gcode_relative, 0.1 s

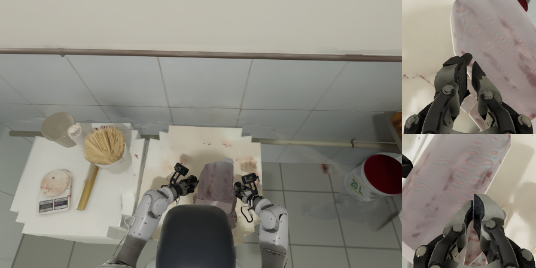R 415 -166 168, 65 58 -49, 42 -81 -41, 0. L 430 24 165, 54 -68 -50, -55 -73 40, 0. Camera 78 -26 1319, 47 3 -88, 4 -100 -1

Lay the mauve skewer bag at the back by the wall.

T1 G91 G1 X25.2 Y9.0 Z0.1 A-0.2 B0.0 C0.2 S0.0
T2 G91 G1 X23.4 Y7.9 Z-0.2 A0.3 B0.3 C0.8 S0.0
